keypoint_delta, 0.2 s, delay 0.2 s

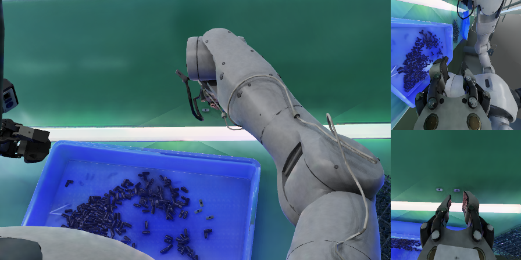R -28 819 585, 1 96 28, 100 0 -3, 27. L -355 649 410, 95 31 -1, 31 -95 0, 28. Camera 858, -10 84 54, 99 12 0

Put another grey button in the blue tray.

R501523509495501499504501499 L500500500502496500499505500
